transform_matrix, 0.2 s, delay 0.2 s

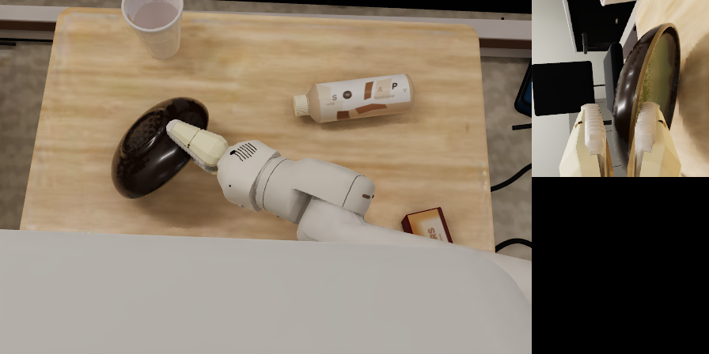R 538 105 140, 49 84 -23, -12 -20 -97, 42. Camera 146 -39 1074, 34 1 -94, 3 -100 0
matrix: 0.865 -0.115 0.489 0.538 -0.502 -0.199 0.842 0.105 0.000 -0.973 -0.230 0.140; gripper: 0.042

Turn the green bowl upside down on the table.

matrix: 0.866 -0.164 0.473 0.521 -0.501 -0.291 0.816 0.075 0.004 -0.943 -0.333 0.076; gripper: 0.058
